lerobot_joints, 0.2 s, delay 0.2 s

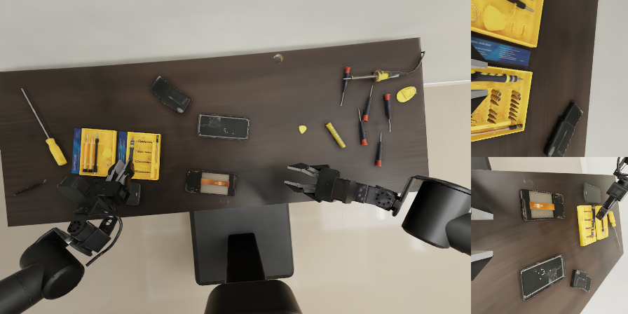R joints -7 -84 62 -127 -33 -4 11, 223 -150 113, 24 78 -58, 95 -31 -1, 34. L joints -20 85 -91 -117 73 -30 27, 291 332 52, 73 -16 -66, -7 -99 15, 23. Camera 297 4 714, -1 -1 -100, -9 -100 1
{"right_j1.pos": -7.3, "right_j2.pos": -83.7, "right_j3.pos": 62.3, "right_j4.pos": -126.8, "right_j5.pos": -33.2, "right_j6.pos": -3.7, "right_j7.pos": 10.6, "right_grip.pos": 32, "left_j1.pos": -19.9, "left_j2.pos": 84.9, "left_j3.pos": -91.1, "left_j4.pos": -116.8, "left_j5.pos": 73.5, "left_j6.pos": -29.8, "left_j7.pos": 27.2, "left_grip.pos": 22}

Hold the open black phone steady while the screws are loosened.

{"right_j1.pos": -7.3, "right_j2.pos": -83.7, "right_j3.pos": 62.3, "right_j4.pos": -126.8, "right_j5.pos": -33.2, "right_j6.pos": -3.7, "right_j7.pos": 10.6, "right_grip.pos": 33, "left_j1.pos": -21.1, "left_j2.pos": 91.9, "left_j3.pos": -90.1, "left_j4.pos": -121.7, "left_j5.pos": 72.5, "left_j6.pos": -27.2, "left_j7.pos": 23.8, "left_grip.pos": 30}
